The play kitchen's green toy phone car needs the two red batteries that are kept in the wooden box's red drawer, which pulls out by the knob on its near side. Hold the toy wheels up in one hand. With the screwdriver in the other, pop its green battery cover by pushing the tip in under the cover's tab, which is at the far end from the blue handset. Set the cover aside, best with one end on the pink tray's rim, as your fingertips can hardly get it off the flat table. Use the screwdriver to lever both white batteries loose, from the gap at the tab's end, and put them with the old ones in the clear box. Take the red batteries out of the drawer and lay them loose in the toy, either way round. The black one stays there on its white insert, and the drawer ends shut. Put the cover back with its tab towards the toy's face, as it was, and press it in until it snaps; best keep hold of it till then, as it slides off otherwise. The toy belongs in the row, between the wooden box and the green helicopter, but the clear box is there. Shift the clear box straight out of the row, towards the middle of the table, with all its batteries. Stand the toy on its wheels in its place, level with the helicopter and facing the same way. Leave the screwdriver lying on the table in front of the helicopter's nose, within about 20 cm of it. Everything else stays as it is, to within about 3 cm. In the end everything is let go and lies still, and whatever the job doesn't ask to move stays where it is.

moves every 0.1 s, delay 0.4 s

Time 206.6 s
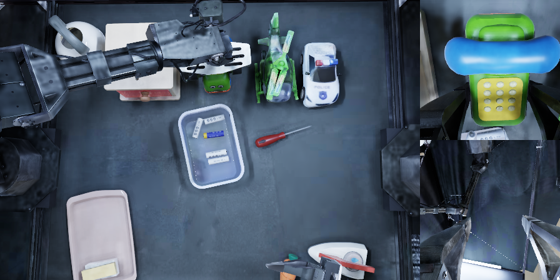C583 R516642208403505526474498403064 L496682317499599513600500508063

L508448492501502497500
L507459493501502496500
L507472494501502496500
L507480496501502497500
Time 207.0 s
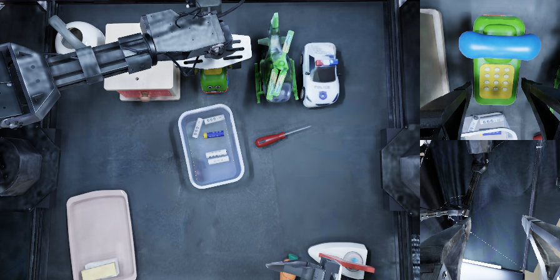C583 R516642208403505526474498403064 L495669316498599513600501509063

L507484496501502497500
L506485496501502497500
L507486496501502497500
L506486496501502497500
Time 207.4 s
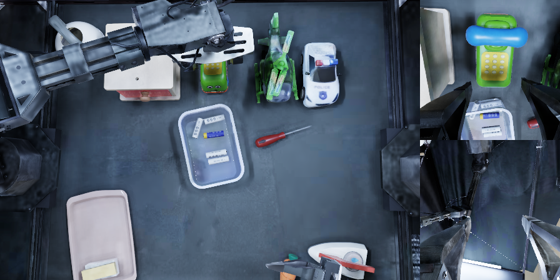C583 R516642208403505526474498403064 L496662316498599513600500509063

L505488497501501497500
L503493498
L501497500
hold
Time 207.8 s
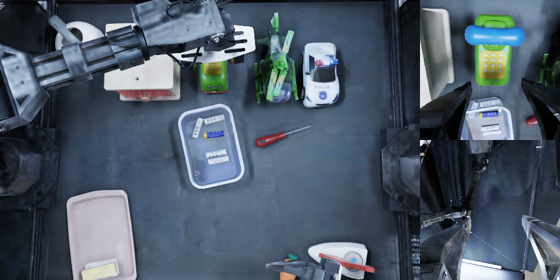C583 R516642208403505526474498403064 L496660315499599513600499508063

hold
hold
hold
hold
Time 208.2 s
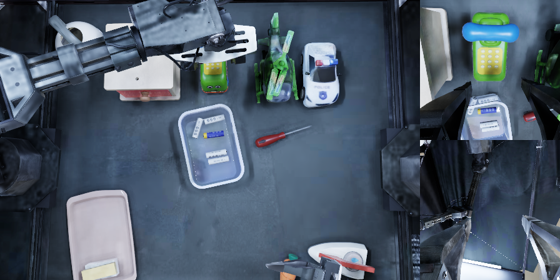C583 R516642208403505526474498403064 L497659314501599514600498508063

hold
hold
hold
hold
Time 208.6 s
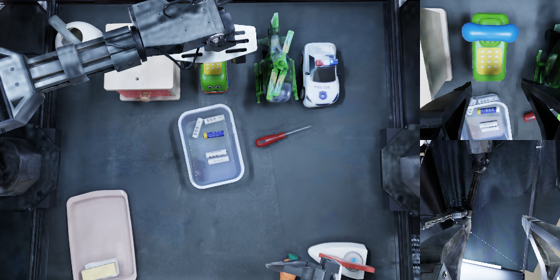C583 R516642208403505526474498403064 L497659314501599514600498508063

hold
hold
hold
hold
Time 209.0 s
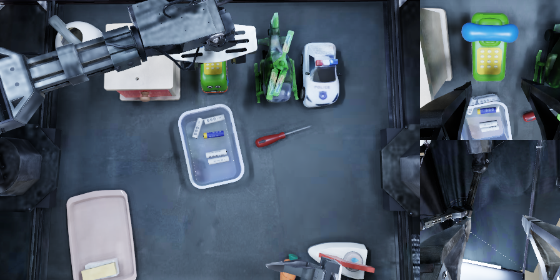C583 R516642208403505526474498403064 L497659315501599514600498508063

hold
hold
hold
hold
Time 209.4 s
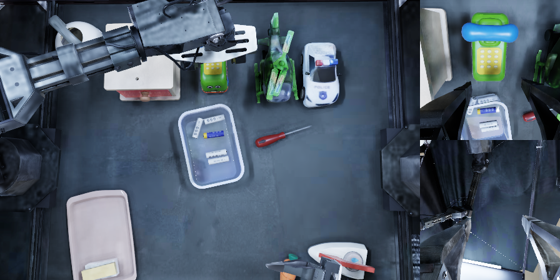C583 R516642208403505526474498403064 L497659315501599514600498508063

done
